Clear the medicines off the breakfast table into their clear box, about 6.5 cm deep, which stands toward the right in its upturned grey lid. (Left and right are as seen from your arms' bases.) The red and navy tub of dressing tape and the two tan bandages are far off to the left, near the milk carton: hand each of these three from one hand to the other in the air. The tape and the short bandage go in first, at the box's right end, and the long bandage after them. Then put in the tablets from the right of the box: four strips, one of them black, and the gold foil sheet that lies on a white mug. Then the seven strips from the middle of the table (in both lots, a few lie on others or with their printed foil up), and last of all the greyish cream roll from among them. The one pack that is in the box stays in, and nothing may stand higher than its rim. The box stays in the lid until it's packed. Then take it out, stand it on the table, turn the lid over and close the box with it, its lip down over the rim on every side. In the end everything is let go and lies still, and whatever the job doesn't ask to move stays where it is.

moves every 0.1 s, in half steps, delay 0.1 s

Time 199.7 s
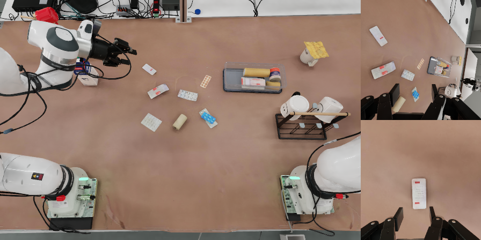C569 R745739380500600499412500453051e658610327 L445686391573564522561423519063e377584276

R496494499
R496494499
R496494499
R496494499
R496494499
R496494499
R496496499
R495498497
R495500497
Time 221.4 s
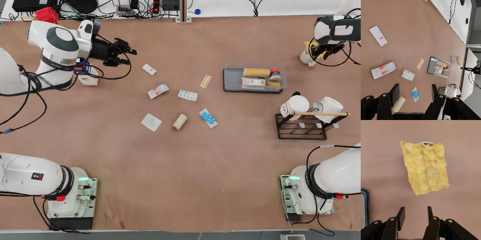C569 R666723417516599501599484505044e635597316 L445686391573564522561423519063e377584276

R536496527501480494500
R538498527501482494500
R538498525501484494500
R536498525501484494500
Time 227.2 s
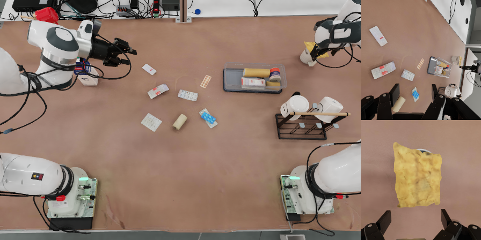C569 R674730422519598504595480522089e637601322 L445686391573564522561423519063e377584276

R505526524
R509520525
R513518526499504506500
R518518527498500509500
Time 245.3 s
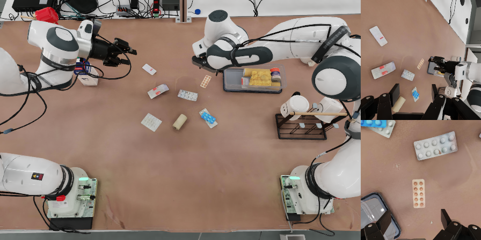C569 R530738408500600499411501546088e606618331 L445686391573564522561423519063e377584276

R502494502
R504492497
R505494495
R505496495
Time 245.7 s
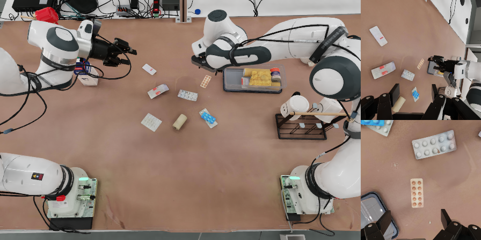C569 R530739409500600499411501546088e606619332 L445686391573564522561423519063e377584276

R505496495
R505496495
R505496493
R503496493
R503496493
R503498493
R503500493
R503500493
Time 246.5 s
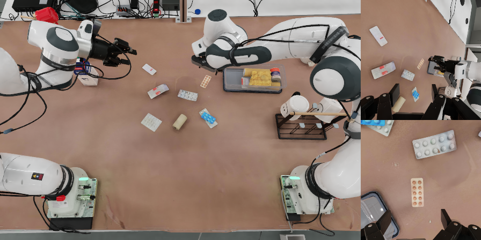C569 R530738408501600500411501546088e606618332 L445686391573564522561423519063e377584276

R501500496
hold
hold
hold
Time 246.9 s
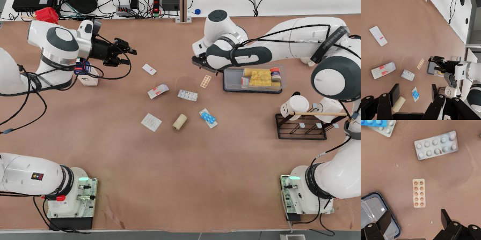C569 R530738408501600499411501546088e606618331 L445686391573564522561423519063e377584276

hold
hold
R496508501502500502462
R496512499502500502462
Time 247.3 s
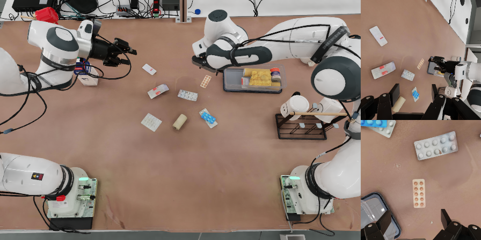C569 R530738407501600499411501546088e606618331 L445686391573564522561423519063e377584276

R495518497502500502463
R495522497500500502479
R495522497502500500495
R494522499
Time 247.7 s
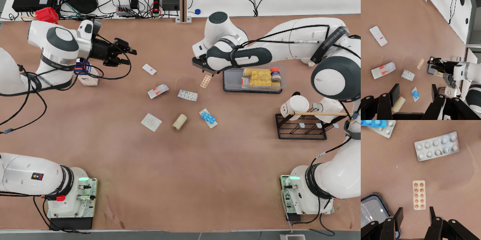C569 R530739407500600499411501546051e606618331 L445686391573564522561423519063e377584276

R490524500
R490526500
R488528500
R488530502
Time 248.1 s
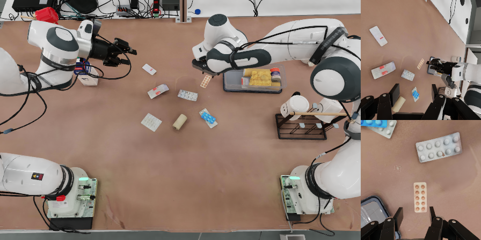C569 R530741405501600499411501545051e605618331 L445686391573564522561423519063e377584276

R488532502
R487532505
R487532505
R487534505
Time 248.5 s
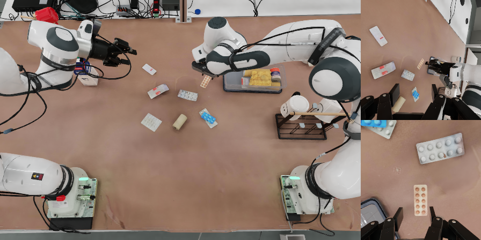C569 R530744404500600499411501545051e605619331 L445686391573564522561423519063e377584276

R487534505
R489534504
R489534504
R489530506
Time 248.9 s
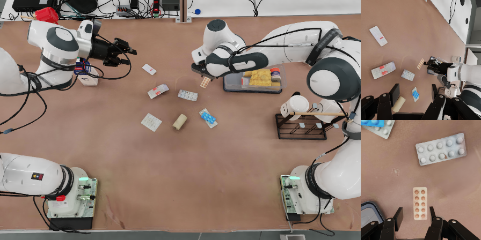C569 R529747404500600498411501545051e604620332 L445686391573564522561423519063e377584276

R489530508
R489530508
R490532510
R490534510
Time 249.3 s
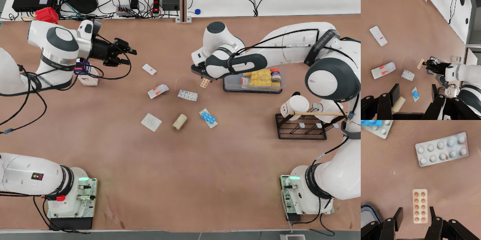C569 R529749403500600498411501545051e604621333 L445686391573564522561423519063e377584276

R490530510
R490532510
R490532512
R490534512
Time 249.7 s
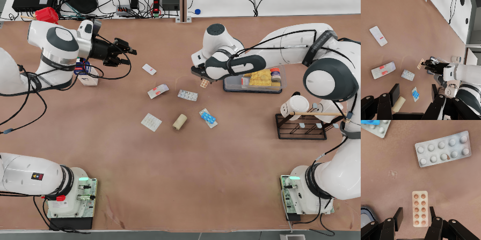C569 R529751403500600498411501545051e603622333 L445686391573564522561423519063e377584276

R491534514
R491532514
R491528514
R491524516
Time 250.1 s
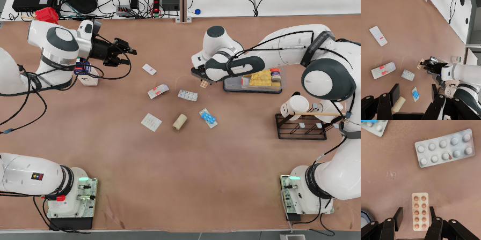C569 R529754402499600497411501545051e603623334 L445686391573564522561423519063e377584276

R491522516
R491522516
R489522517
R489524517
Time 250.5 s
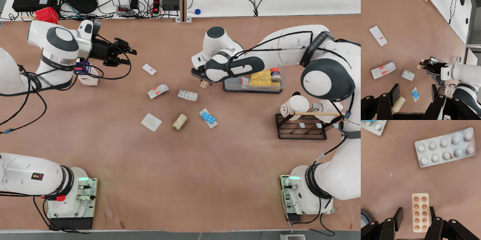C569 R529755402499600497411501545051e603624334 L445686391573564522561423519063e377584276

R489524517
R489524517
R489524517
R490524518
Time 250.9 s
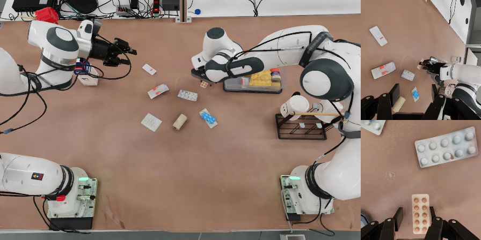C569 R529756402499600497411501545051e603624334 L445686391573564522561423519063e377584276

R490524518
R490524518
R490524518
R490524518
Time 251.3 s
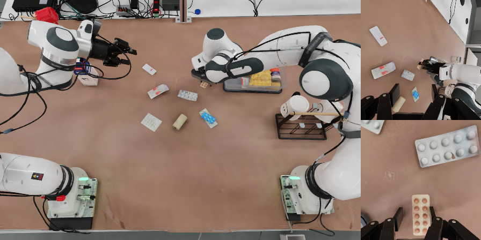C569 R529757402499600497411501545051e602624334 L445686391573564522561423519063e377584276

R488524519
R488524519
R488524519
R488526519
R488528519
R487528517
R489528517
R489528517
R489528517
R489528517
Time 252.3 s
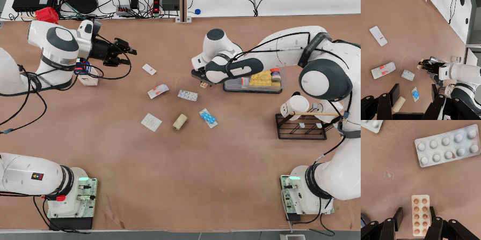C569 R529757402500600498411501545051e602625334 L445686391573564522561423519063e377584276

R489528515
R490528512
R500500500
R500500500
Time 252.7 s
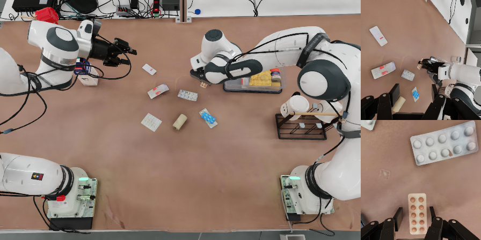C569 R529757403500600500411500546051e602625335 L445686391573564522561423519063e377584276

R502498500
R502498500
R500496502
R499494506
R499494506
R499494506
R499494504
R499494504
R500494502
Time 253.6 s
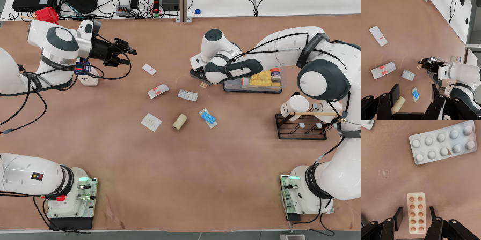C569 R528757404500600500411500546051e602626335 L445686391573564522561423519063e377584276

R500494502
R500494500
R502494500
R502494498498498500460
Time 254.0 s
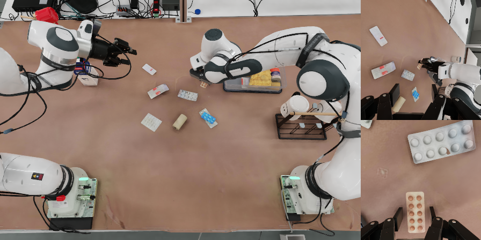C569 R528757405500600501411500546051e601626335 L445686391573564522561423519063e377584276

R502494498498498500460
R502494498498498500460
R501498494498498500466
R501498494498498500469
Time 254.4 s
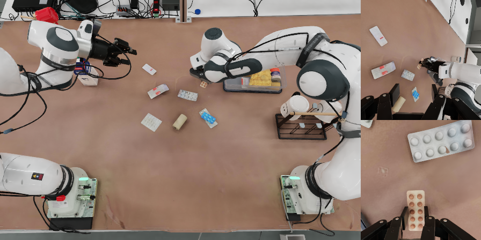C569 R528757405500600500411500546032e601626335 L445686391573564522561423519063e377584276

R501500494498498500469
R501500494498498500469
R501498494
R501498494
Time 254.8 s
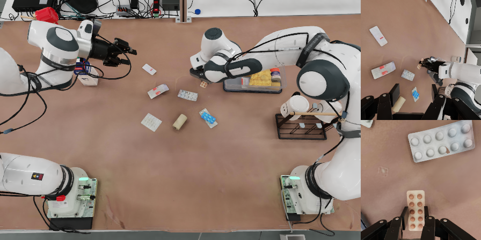C569 R528757405501600500411500546032e601626335 L445686391573564522561423519063e377584276

R501500494
R501500494
R501500496
R501500496
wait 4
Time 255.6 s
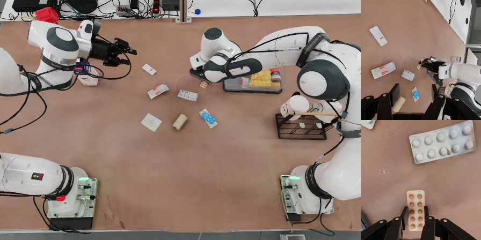C569 R528756404501600500411501545032e602626335 L445686391573564522561423519063e377584276

R502474500 L503526516492492510493
R502448500 L508552529481486518493
R502440500 L511556534482486520493
R511418504504510501490 L520566547480484522500
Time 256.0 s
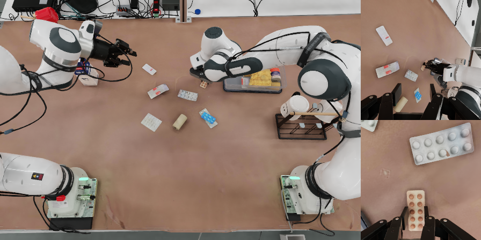C569 R528755404500600499411501545032e602625335 L444689391569569521564428525056e377584278

R517404505506518501490 L520574557478482523500
R523412501506522501490 L517568554480484520500
R531414500508532500490 L520574559478482521500
R536418499511540502490 L521578561476480523500
